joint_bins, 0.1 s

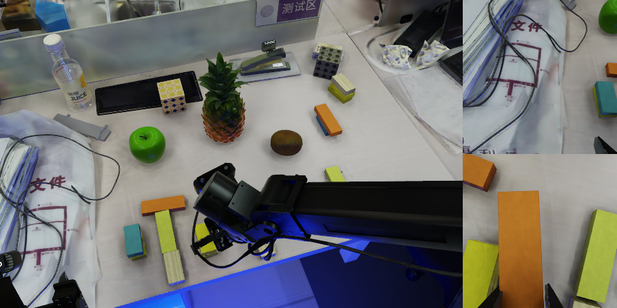R joints 49 101 68 -32 17 30, 302 -24 61, 47 11 -88, 26 -97 1, 29. L joints -11 29 32 -36 -10 -6, 234 285 164, 82 1 -57, 1 -100 0, 87. Camera 3 52 720, 56 -15 -82, -27 -96 0

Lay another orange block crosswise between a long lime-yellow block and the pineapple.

106 131 132 126 98 75 42 128 128 128 128 128 128 254
